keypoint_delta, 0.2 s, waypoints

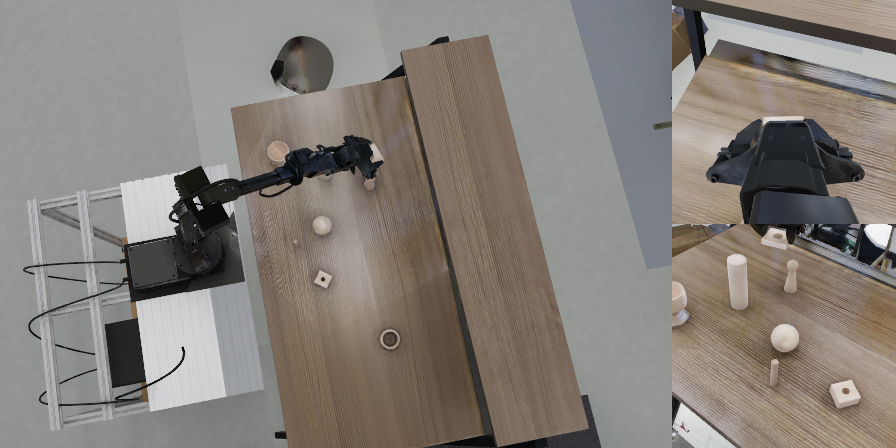R 61 1223 371, 57 76 31, 47 1 -88, 43. Camera 1323, -1 98 18, 100 1 0

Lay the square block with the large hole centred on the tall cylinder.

R466484497524497463484496538
